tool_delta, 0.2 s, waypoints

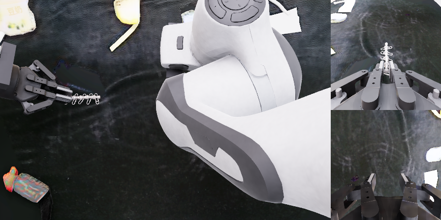R 82 674 357, 1 98 21, 4 -21 98, 44. L -235 802 382, 83 56 0, 0 0 -100, 10. Camera 870, 0 92 39, 100 0 0

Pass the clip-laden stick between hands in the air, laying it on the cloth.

R502500501501500499499 L466504511497499503490
